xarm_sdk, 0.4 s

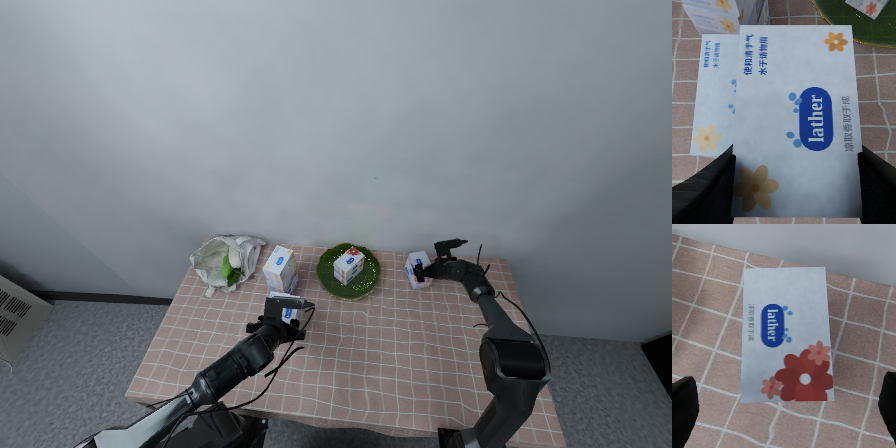R 482 -262 136, 53 15 -83, 27 -96 0, 99. L 232 185 215, 57 -4 -82, -6 -100 1, 55. Camera -43 29 962, 65 4 -76, 7 -100 1
right.set_servo_cartesian([482.0, -262.0, 136.0, -179.7, -33.7, 15.6])
right.set_gripper_position(843)
left.set_servo_cartesian([232.1, 184.9, 215.0, 179.6, -35.0, -3.2])
left.set_gripper_position(466)

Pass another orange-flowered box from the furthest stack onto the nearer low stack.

right.set_servo_cartesian([485.7, -260.9, 126.0, -179.6, -33.6, 15.6])
right.set_gripper_position(849)
left.set_servo_cartesian([242.3, 196.9, 215.5, 179.4, -35.3, -3.1])
left.set_gripper_position(122)
